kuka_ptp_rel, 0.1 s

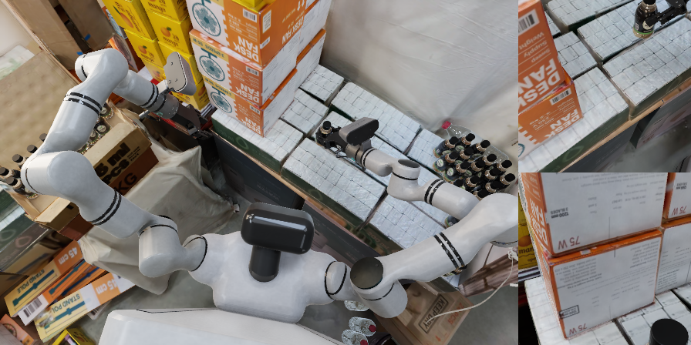R joints 70 35 -164 -114 -133 -8 245, 449 -118 195, 62 52 -59, 64 -77 0, 46. L joints 37 17 53 77 6 80 -118, 327 226 326, 22 -41 -88, -88 -48 0, 44. Camera -85 -4 1073, 38 7 -92, 19 -98 0

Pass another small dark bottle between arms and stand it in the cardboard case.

R: PTP_REL {A1 4.60, A2 -0.31, A3 -5.80, A4 1.00, A5 -3.30, A6 5.59, A7 2.41}
R: GRIP(1.2)
L: PTP_REL {A1 2.09, A2 2.38, A3 -1.64, A4 -2.16, A5 -2.07, A6 1.34, A7 2.66}
L: GRIP(44.7)
